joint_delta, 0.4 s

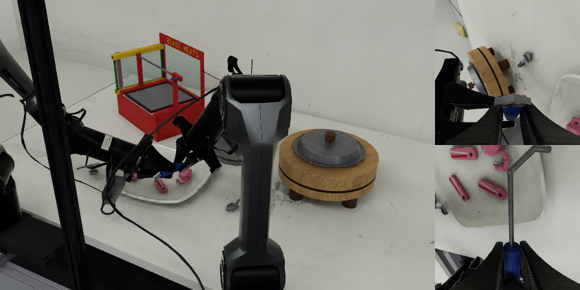R joints 34 96 -63 35 50 28, 240 -13 122, -5 53 -85, -25 -83 -50, 14. L joints -55 84 -21 5 -33 106, 204 1 120, 50 -76 -43, 4 51 -86, 14. Camera -546 -541 711, 76 42 -50, 49 -87 0

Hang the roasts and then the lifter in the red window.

R488483496491522507520 L500500500500500500486
